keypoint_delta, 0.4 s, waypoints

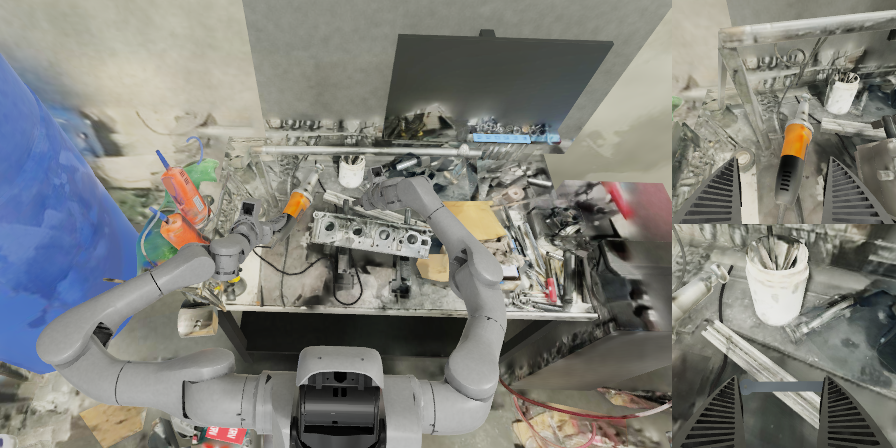R 136 1185 836, -13 85 51, 97 0 26, 93. L -183 1049 686, 15 62 77, 98 0 -20, 95. Camera 1275, 2 85 53, 100 -2 0

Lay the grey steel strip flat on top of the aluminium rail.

R496516513508508489499508488 L500500500504500499495500501
